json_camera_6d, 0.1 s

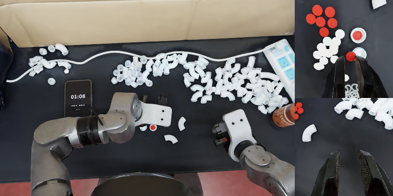R 189 76 697, -24 -38 89, 93 -35 9, 23. L -8 64 738, 22 27 94, -11 96 -25, 11. Camera 766, -1 -24 -97
{"right": {"position": [0.189, 0.076, 0.697], "rotation": [-0.278, -0.854, -0.439, 0.931, -0.352, 0.095], "gripper": 0.023}, "left": {"position": [-0.008, 0.064, 0.738], "rotation": [0.969, 0.055, -0.240, -0.115, 0.962, -0.246], "gripper": 0.011}}

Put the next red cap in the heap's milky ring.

{"right": {"position": [0.189, 0.076, 0.697], "rotation": [-0.277, -0.855, -0.439, 0.932, -0.350, 0.093], "gripper": 0.022}, "left": {"position": [-0.011, 0.077, 0.738], "rotation": [0.962, 0.107, -0.253, -0.170, 0.955, -0.243], "gripper": 0.000}}
